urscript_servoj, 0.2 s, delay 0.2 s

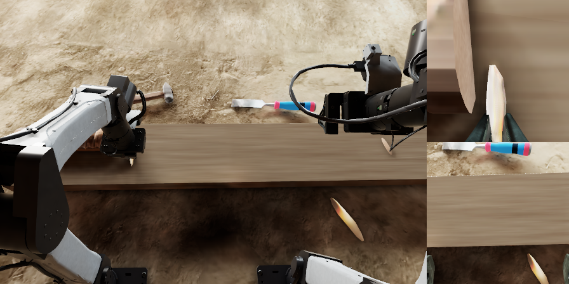R joints -14 76 97 -84 -6 -12, 271 -276 620, 46 0 -89, -1 -100 -1, 98. L joints -6 101 70 -58 0 -7, 312 196 377, 2 1 -100, 1 -100 -1, 12. Camera 2 1 1015, 48 -4 -88, -2 -100 4
servoj([-0.2397, 1.3298, 1.6912, -1.4670, -0.1122, -0.2026]) # right
rq_move(0) # right
servoj([-0.1130, 1.7613, 1.2155, -1.0120, -0.0049, -0.1208]) # left
rq_move(224) # left

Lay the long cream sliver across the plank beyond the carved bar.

servoj([-0.1092, 1.7620, 1.2188, -1.0129, -0.0033, -0.1167]) # left
rq_move(181) # left
